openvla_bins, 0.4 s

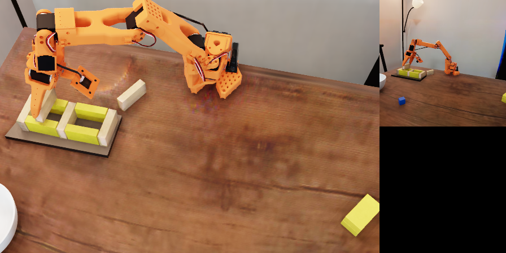R -247 -56 785, -20 55 81, 22 -78 59, 60. Camera 700, 0 -54 -84

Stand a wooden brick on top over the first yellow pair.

128 128 128 128 128 128 43
